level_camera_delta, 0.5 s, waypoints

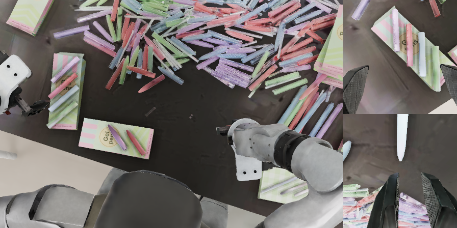R 144 897 110, 2 98 22, -99 5 -12, 22. L -281 851 194, 41 83 37, 68 -1 -74, 82. Camera 951, 0 99 16, 100 0 0

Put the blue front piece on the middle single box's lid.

R515504473497506505500 L500500500500500500501
